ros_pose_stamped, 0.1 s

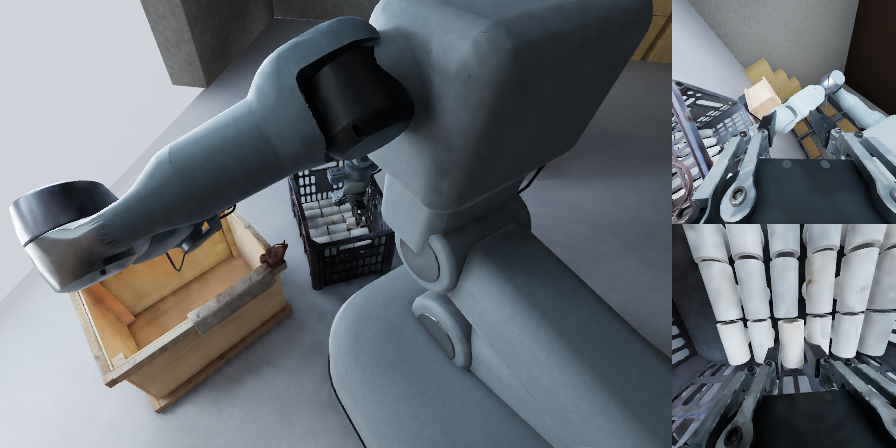R 342 -58 56, 0 -1 -100, 96 -28 0, 33. L 384 158 397, 21 -96 16, -52 3 85, 48. Camera -273 395 906, 56 -34 -75, -52 -85 -1
right_pose: {position: {x: 0.3421, y: -0.0583, z: 0.0557}, orientation: {x: 0.799, y: 0.602, z: -0.006, w: 0.005}}
right_gripper: {position: 0.0328}
left_pose: {position: {x: 0.3837, y: 0.1581, z: 0.3969}, orientation: {x: 0.640, y: -0.101, z: 0.277, w: 0.710}}
left_gripper: {position: 0.0478}

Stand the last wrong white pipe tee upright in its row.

right_pose: {position: {x: 0.3417, y: -0.0579, z: 0.0479}, orientation: {x: 0.798, y: 0.602, z: -0.007, w: 0.004}}
right_gripper: {position: 0.0219}
left_pose: {position: {x: 0.3838, y: 0.1581, z: 0.3970}, orientation: {x: 0.640, y: -0.101, z: 0.276, w: 0.710}}
left_gripper: {position: 0.0477}
